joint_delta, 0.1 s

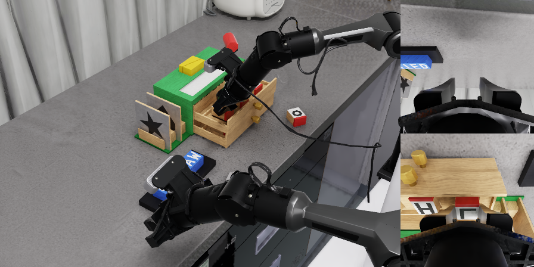R joints 41 107 -89 -21 53 47, 392 -52 88, 50 2 -86, -4 100 0, 33. L joints 9 49 -31 -6 29 8, 256 325 117, 74 6 -67, -8 100 0, 40. Camera -188 752 806, 49 -60 -63, -78 -63 0

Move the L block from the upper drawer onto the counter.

R504455504517505466467 L500500500500500500501
